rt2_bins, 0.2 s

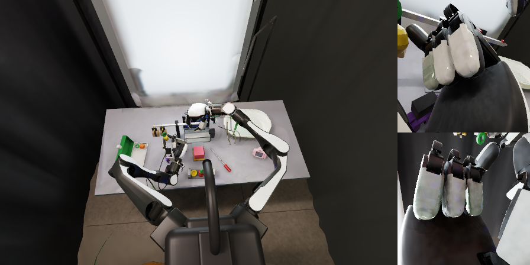R 439 36 255, -59 46 -67, -62 -78 1, 18, tips 33 90 71, 37 51 76, 25 72 2, 41 69 -11, 56 66 -23. L 429 191 183, 73 66 -15, 67 -74 -1, 25, tips 29 -98 73, 31 -51 80, 11 -76 7, 25 -76 -5, 40 -76 -18. Camera -139 41 1219, 50 -3 -87, -5 -100 1

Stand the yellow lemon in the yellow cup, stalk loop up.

0 137 131 136 130 134 120 190 128 128 128 128 128 128 128 128 128 128 128 128 128 128 128 132 88 145 185 116 118 255 128 128 128 128 128 128 128 128 128 128 128 128 128 128 128
